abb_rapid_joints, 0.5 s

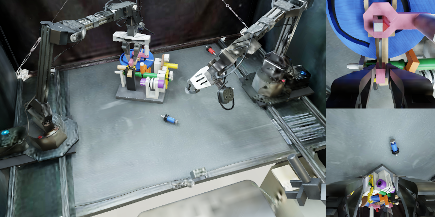R joints 22 0 16 -29 68 -80, -51 -83 173, 37 29 -88, -41 90 13, 44. L joints 34 27 -21 -5 93 -29, 226 89 141, -17 10 -98, -48 -88 0, 13. Camera -712 228 864, 64 -19 -74, -29 -96 0
T_ROB_R: MoveAbsJ [22.3,-0.4,16.3,-29.3,68.1,-79.8], vmax, fine, tool0;
T_ROB_R: g_MoveTo 44.1;
T_ROB_L: MoveAbsJ [33.9,27.1,-20.7,-5.0,93.1,-28.8], vmax, fine, tool0;
T_ROB_L: g_MoveTo 13.4;

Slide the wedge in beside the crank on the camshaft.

T_ROB_R: MoveAbsJ [23.3,9.3,19.8,-39.5,54.9,-81.9], vmax, fine, tool0;
T_ROB_R: g_MoveTo 44.6;
T_ROB_L: MoveAbsJ [34.1,26.7,-20.7,-4.7,92.4,-28.8], vmax, fine, tool0;
T_ROB_L: g_MoveTo 0.0;
